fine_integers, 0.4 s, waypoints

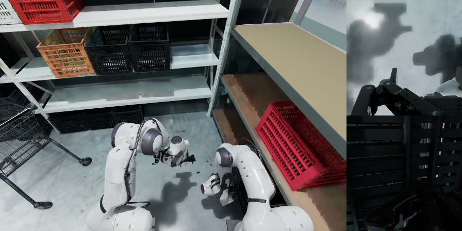R 342 -418 251, 14 -92 -38, -5 37 -93, 0. L 435 9 471, 4 -23 -97, 16 -96 23, 87. Camera -129 78 1607, 68 3 -73, 3 -100 -1
34204,-41819,25109,-1887,25308,-16997,2,43511,948,47125,28992,2335,256,8711

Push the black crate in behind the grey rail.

34686,-45425,24789,-1899,25320,-16979,4,43501,946,47120,28979,2334,264,8760
